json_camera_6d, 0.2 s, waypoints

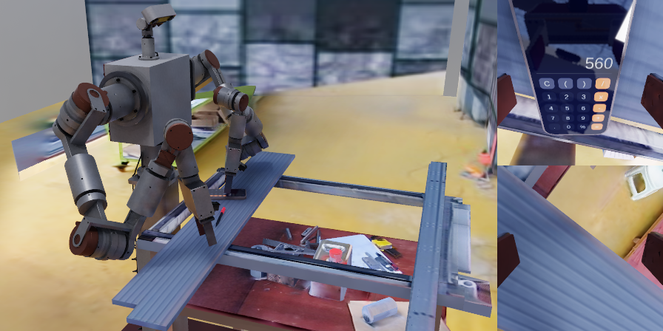R -112 188 1466, 24 93 27, 33 18 -93, 84. L -73 66 1901, -17 93 33, 2 34 -94, 84. Camera 985, 0 -94 -34
{"right": {"position": [-0.112, 0.188, 1.466], "rotation": [0.912, -0.310, 0.269, 0.334, 0.179, -0.926], "gripper": 0.084}, "left": {"position": [-0.073, 0.066, 1.901], "rotation": [0.986, 0.149, 0.078, 0.023, 0.339, -0.941], "gripper": 0.084}}

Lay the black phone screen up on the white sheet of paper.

{"right": {"position": [-0.114, 0.189, 1.467], "rotation": [0.912, -0.309, 0.269, 0.334, 0.179, -0.925], "gripper": 0.084}, "left": {"position": [-0.088, 0.071, 1.905], "rotation": [0.985, 0.155, 0.074, 0.015, 0.350, -0.937], "gripper": 0.084}}
